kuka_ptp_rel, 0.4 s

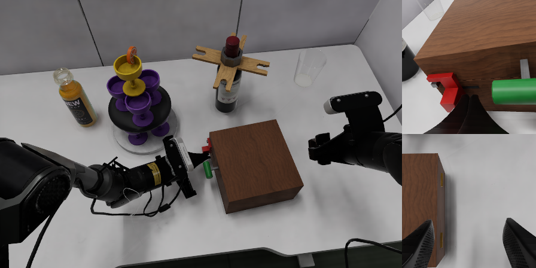R joints 9 66 -37 -8 34 9, 278 -278 178, 57 6 -82, 10 -99 0, 59. L joints -35 126 -49 35 -53 12, 336 -39 44, 41 -82 -41, -90 -30 -30, 0. Camera 17 1 694, 51 -5 -86, -10 -99 0

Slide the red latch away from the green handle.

R: GRIP(59.7)
L: PTP_REL {A1 0.71, A2 -1.26, A3 2.24, A4 0.51, A5 -0.92, A6 0.47}
